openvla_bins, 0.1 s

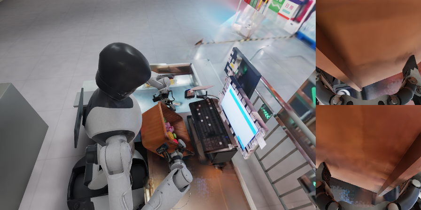R 98 254 1040, -7 -46 89, 73 -63 -27, 121. L 58 67 1201, 8 95 -31, -77 26 59, 121. Camera 1138, 0 -66 -75

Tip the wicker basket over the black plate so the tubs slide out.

129 127 127 130 134 125 255 127 127 126 131 133 126 255
